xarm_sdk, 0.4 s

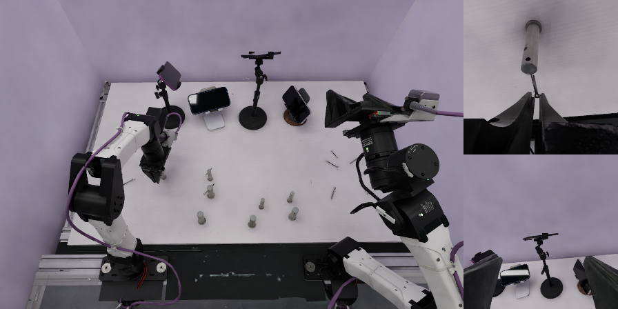R 240 -234 495, 96 10 28, 19 -93 -30, 86. L 272 257 70, 1 0 -100, -23 -97 0, 5. Camera -183 13 960, 52 0 -85, 0 -100 0
right.set_servo_cartesian([239.8, -234.3, 495.5, -47.5, -65.8, -123.8])
right.set_gripper_position(848)
left.set_servo_cartesian([271.7, 257.4, 69.9, -179.9, -0.6, -13.2])
left.set_gripper_position(48)

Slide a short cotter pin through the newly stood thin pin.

right.set_servo_cartesian([239.7, -234.1, 495.5, -47.5, -65.8, -123.8])
right.set_gripper_position(850)
left.set_servo_cartesian([272.9, 258.6, 68.7, -180.2, -0.4, -13.1])
left.set_gripper_position(0)
